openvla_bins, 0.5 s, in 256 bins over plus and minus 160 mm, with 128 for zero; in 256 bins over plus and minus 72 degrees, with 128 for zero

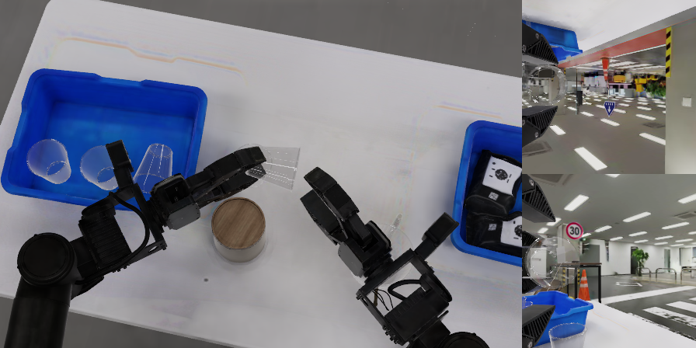R 66 9 1004, -61 -74 28, 0 35 93, 91. L -5 -17 1011, 88 -44 16, 0 -35 -94, 49. Camera 1138, 0 -35 -94

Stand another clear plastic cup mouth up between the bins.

116 113 133 128 128 127 151 127 127 128 129 127 128 101
